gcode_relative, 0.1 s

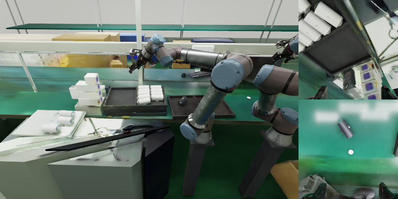R 373 -331 381, 50 -3 -87, -1 100 -5, 88. L 224 760 357, 31 56 -77, -87 49 1, 88. Camera -861 599 796, 85 4 -53, 5 -100 0

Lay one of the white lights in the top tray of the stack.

T2 G91 G1 X-3.0 Y8.2 Z-0.3 A0.1 B-0.2 C1.2 S87.6
